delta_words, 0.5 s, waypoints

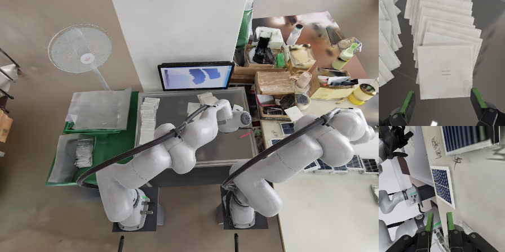R 620 1121 448, -88 48 -2, 47 87 -13, 25. L 219 1230 684, -20 87 46, 87 -7 50, 91. Camera 1246, -1 89 46, 100 1 0

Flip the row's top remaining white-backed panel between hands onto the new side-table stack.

R left 16 up 43 away 16 tipnear 10 cw 5 close 1 L right 1 down 1 tipaway 0 open 1
